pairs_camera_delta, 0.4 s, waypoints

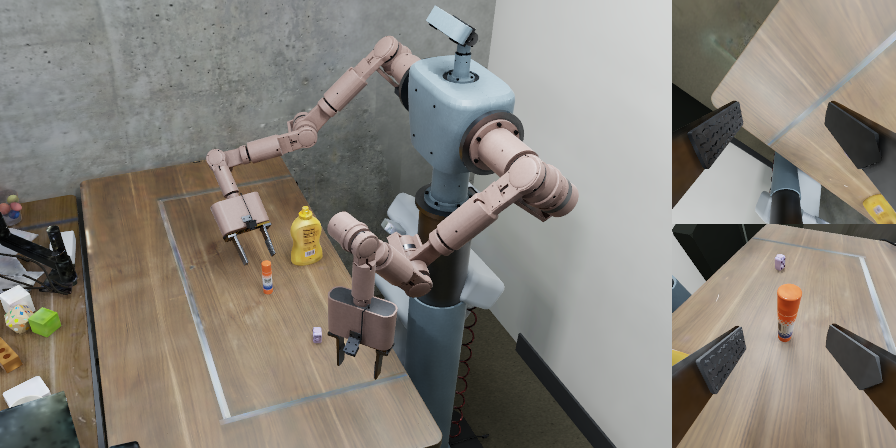R -224 92 2062, 41 89 -21, -83 27 -50, 81. L 51 314 1590, -2 84 54, -89 -26 37, 82. Camera 1334, 0 -83 -56

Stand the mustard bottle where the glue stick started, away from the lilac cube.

R: position x=+20 y=-64 z=-34 rotation rx=+3.0 ry=-29.8 rz=+2.9 grip=+1
